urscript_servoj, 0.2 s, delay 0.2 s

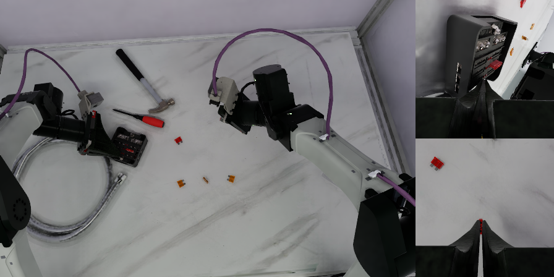R joints 17 112 78 -13 -33 -38, 446 -85 79, 38 69 -61, 91 -40 10, 4. L joints 4 138 104 -68 54 13, 393 203 34, -5 -82 -57, -1 -57 82, 0. Camera 142 -10 763, 34 -4 -94, -8 -100 1
servoj([0.3041, 1.9618, 1.3653, -0.2230, -0.5734, -0.6594]) # right
rq_move(243) # right
servoj([0.0746, 2.4032, 1.8212, -1.1876, 0.9498, 0.2215]) # left
rq_move(255) # left

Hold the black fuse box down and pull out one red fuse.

servoj([0.2955, 1.9959, 1.3335, -0.2640, -0.5852, -0.6686]) # right
rq_move(255) # right
